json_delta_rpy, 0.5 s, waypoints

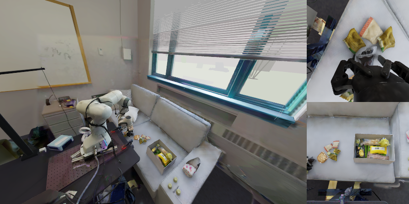R 393 246 3, 8 6 -100, 85 52 9, 82. Camera -73 -677 1075, 62 64 -45, 74 -67 6

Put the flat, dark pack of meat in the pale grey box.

{"arm": {"position": {"x": -2.1, "y": -1.0, "z": 2.0}, "rotation": {"roll": -0.1, "pitch": 0.0, "yaw": -0.5}, "grip": 0.98}}
